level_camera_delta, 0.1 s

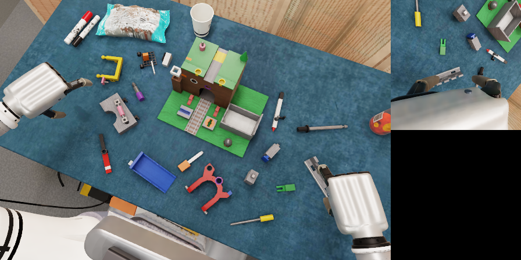R 287 583 51, -5 94 32, -23 -33 92, 55, tips -3 60 127, -3 136 134, -9 86 77, -27 86 72, -46 90 69. L -294 582 263, 28 93 25, 69 -38 62, 95, tips -3 42 134, -3 153 143, 10 86 85, 28 87 81, 46 93 78. Camera 767, 0 95 30, 100 0 0

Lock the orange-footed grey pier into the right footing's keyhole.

R465513509488477493476t500509499i500490498 L500500500500500500500
